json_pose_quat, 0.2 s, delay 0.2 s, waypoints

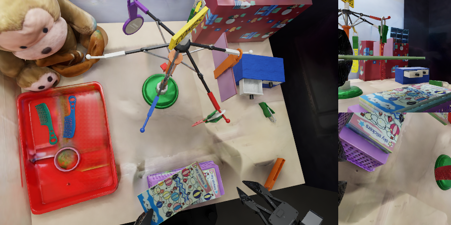R 138 -197 100, 60 37 -71, 49 -87 -4, 27. L 143 128 163, 73 -68 -1, -1 1 -100, 6. Camera 325 142 731, 16 -19 -97, -15 -97 17
{"right": {"position": [0.138, -0.197, 0.100], "rotation": [0.113, -0.895, -0.228, -0.366], "gripper": 0.027}, "left": {"position": [0.143, 0.128, 0.163], "rotation": [0.281, -0.281, 0.654, -0.644], "gripper": 0.006}}

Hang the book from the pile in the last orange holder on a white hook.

{"right": {"position": [0.115, -0.285, 0.080], "rotation": [-0.010, -0.934, 0.078, -0.348], "gripper": 0.028}, "left": {"position": [0.141, 0.126, 0.166], "rotation": [0.281, -0.283, 0.651, -0.646], "gripper": 0.000}}
